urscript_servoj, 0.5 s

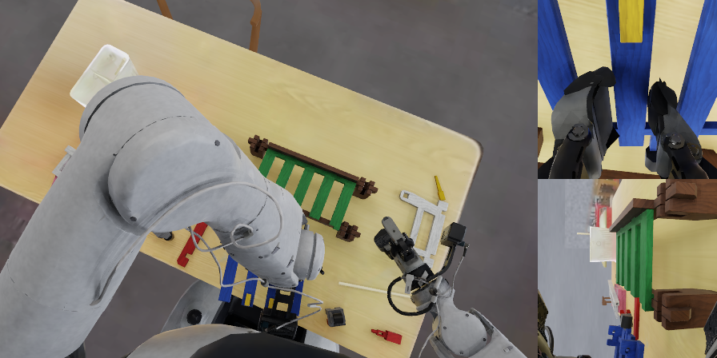R joints -37 -24 -9 -99 42 -33 -6, 390 -143 117, 63 76 -18, 2 -24 -97, 119. L joints -35 -102 54 -111 50 -25 -2, 201 23 90, -18 -2 -98, -22 98 2, 23. Camera 204 42 920, 22 9 -97, 39 -92 0
servoj([-0.6479, -0.4177, -0.1614, -1.7339, 0.7373, -0.5679, -0.1024]) # right
rq_move(2) # right
servoj([-0.6035, -1.7861, 0.9409, -1.9410, 0.8793, -0.4309, -0.0398]) # left
rq_move(207) # left

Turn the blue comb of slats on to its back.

rq_move(1) # right
servoj([-0.3962, -1.8836, 0.9681, -1.9173, 1.0560, -0.3899, -0.3325]) # left
rq_move(255) # left
